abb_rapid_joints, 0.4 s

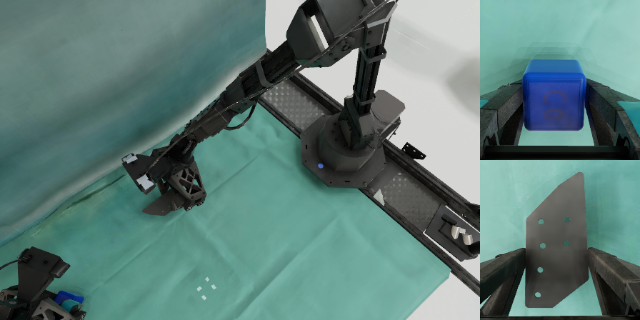R joints -31 14 30 38 23 -59, 182 -65 54, 2 51 -86, 100 -7 -2, 47. L joints 31 -2 54 -2 23 3, 147 223 33, 13 -23 -97, -87 -50 0, 39. Camera -112 -27 724, 34 -30 -89, -67 -74 -1
T_ROB_R: MoveAbsJ [-31.5,14.3,29.8,38.1,23.3,-59.3], vmax, fine, tool0;
T_ROB_R: g_MoveTo 46.8;
T_ROB_L: MoveAbsJ [30.7,-2.4,54.2,-2.2,23.4,3.5], vmax, fine, tool0;
T_ROB_L: g_MoveTo 39.4;

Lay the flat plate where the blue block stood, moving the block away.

T_ROB_R: MoveAbsJ [-28.9,26.6,16.3,44.7,28.3,-74.4], vmax, fine, tool0;
T_ROB_R: g_MoveTo 33.8;
T_ROB_L: g_MoveTo 28.6;
